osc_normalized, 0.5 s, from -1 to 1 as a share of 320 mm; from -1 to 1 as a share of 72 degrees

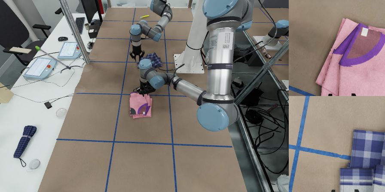R 486 42 77, 0 0 -100, -99 -17 0, 33. L 401 450 87, 0 0 -100, 94 34 1, 33. Camera 379 1116 1001, 3 -58 -81, -100 -3 -1

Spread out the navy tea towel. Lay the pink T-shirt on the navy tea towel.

[-0.001, 0.002, -0.096, 0.000, 0.000, 0.000, 0.25, 0.006, 0.000, -0.087, 0.000, 0.000, 0.000, 0.25]
